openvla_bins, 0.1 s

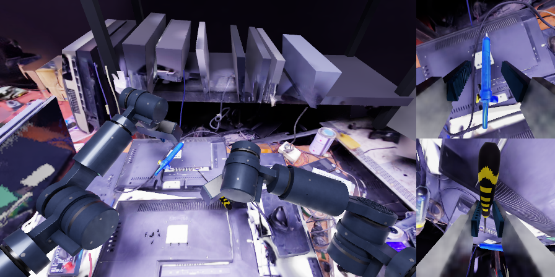R 43 190 677, -12 53 84, -82 42 -38, 17. L -159 10 800, 15 37 92, 95 21 -24, 43. Base. Camera 719, -1 -73 -68

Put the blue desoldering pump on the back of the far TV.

134 127 132 130 139 139 5 128 128 128 128 128 128 119 128 128 128
